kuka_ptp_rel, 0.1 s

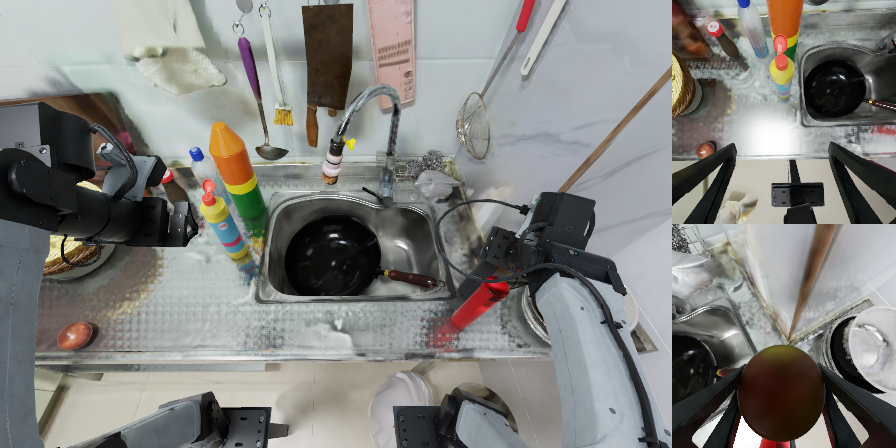R joints -22 67 56 -39 4 5, 293 -367 200, 56 -32 -77, -49 -87 0, 69. L joints 13 76 99 -84 5 12, 271 274 326, 48 2 -88, -1 -100 -2, 98. Camera 2 -18 695, 60 1 -80, 0 -100 -2

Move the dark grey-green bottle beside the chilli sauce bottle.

R: PTP_REL {A1 0.15, A2 -0.57, A3 0.34, A4 0.51, A5 -0.32, A6 -0.02}
R: GRIP(46.3)
L: PTP_REL {A1 2.72, A2 -1.10, A3 -3.54, A4 3.62, A5 2.67, A6 2.49}
